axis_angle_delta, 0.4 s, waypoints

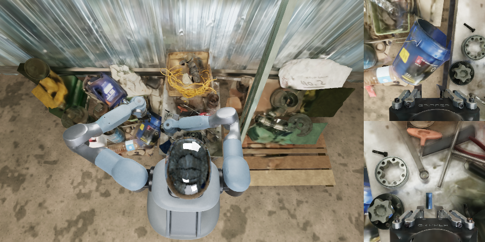R 400 68 54, 26 -8 -96, -28 -96 0, 21. L 411 282 162, -1 0 -100, 7 -100 0, 30. Camera -26 18 1388, 35 1 -94, 3 -100 0

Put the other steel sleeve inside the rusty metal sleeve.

right position: 0.3 -0.2 -0.6; rotation: 0.24 0.27 -0.93 0.7; gripper: 2.2
left position: 0.0 0.0 0.0; rotation: -0.36 -0.55 0.75 0.1; gripper: 3.0
